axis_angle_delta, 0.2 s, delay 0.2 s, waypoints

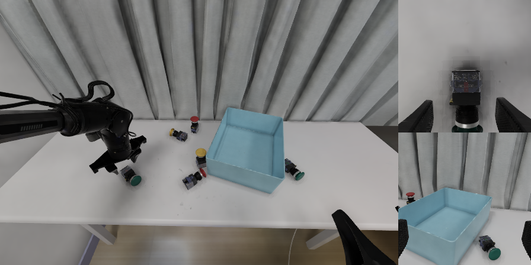R 183 -278 231, 100 10 -2, 10 -99 3, 101. L 402 231 72, 12 21 -97, 76 -65 -4, 54. Camera 88 -8 486, 75 0 -66, -1 -100 0

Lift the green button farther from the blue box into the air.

left position: 1.3 1.2 -5.4; rotation: -0.17 -0.91 -0.37 0.9; gripper: 5.4
